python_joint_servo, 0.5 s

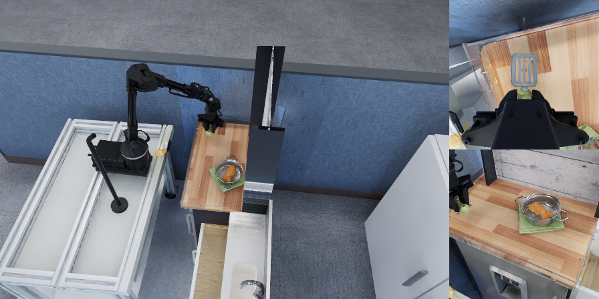R joints 35 10 28 3 49 -45, 241 170 55, 0 0 -100, 98 -21 0, 19. Camera 404 -693 1028, -8 62 -78, 99 13 0
arm.servo_j([0.606, 0.179, 0.482, 0.048, 0.855, -0.789])
arm.gripper.move(0.019)

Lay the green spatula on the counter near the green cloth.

arm.servo_j([0.437, 0.298, 0.359, 0.065, 0.867, -0.950])
arm.gripper.move(0.000)
